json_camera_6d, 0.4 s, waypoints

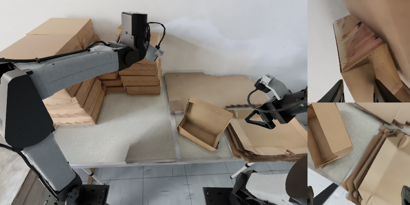R 351 36 454, -25 32 91, 84 -39 37, 94. L -72 -266 558, -11 -60 79, -52 72 47, 33. Camera 572, -3 -69 -72
{"right": {"position": [0.351, 0.036, 0.454], "rotation": [-0.476, -0.862, 0.175, 0.844, -0.392, 0.366], "gripper": 0.094}, "left": {"position": [-0.072, -0.266, 0.558], "rotation": [0.849, 0.358, 0.389, -0.517, 0.716, 0.469], "gripper": 0.033}}

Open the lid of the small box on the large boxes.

{"right": {"position": [0.351, 0.037, 0.454], "rotation": [-0.476, -0.862, 0.176, 0.844, -0.392, 0.366], "gripper": 0.094}, "left": {"position": [-0.072, -0.267, 0.557], "rotation": [0.850, 0.359, 0.386, -0.516, 0.715, 0.472], "gripper": 0.048}}
